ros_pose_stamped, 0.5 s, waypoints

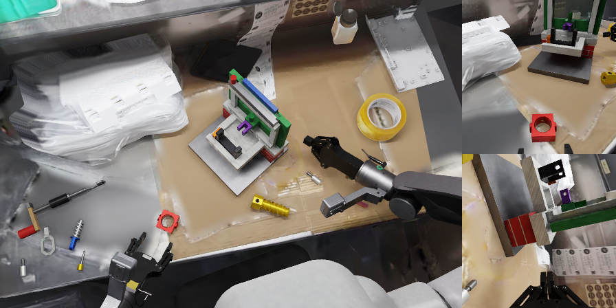R 389 -231 67, 82 53 -21, 34 -17 92, 0. L 286 180 35, 64 -59 -50, -68 -74 0, 58. Camera 108 61 1099, 29 -10 -95, -34 -94 0
right_pose: {position: {x: 0.3894, y: -0.2314, z: 0.0673}, orientation: {x: 0.482, y: 0.610, z: 0.594, w: 0.206}}
right_gripper: {position: 0.0000}
left_pose: {position: {x: 0.2860, y: 0.1796, z: 0.0345}, orientation: {x: 0.806, y: -0.316, z: 0.467, w: 0.180}}
left_gripper: {position: 0.0575}

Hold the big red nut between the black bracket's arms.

right_pose: {position: {x: 0.3893, y: -0.2314, z: 0.0673}, orientation: {x: 0.482, y: 0.610, z: 0.594, w: 0.207}}
left_pose: {position: {x: 0.3070, y: 0.1593, z: 0.0191}, orientation: {x: 0.806, y: -0.317, z: 0.467, w: 0.180}}
left_gripper: {position: 0.0578}
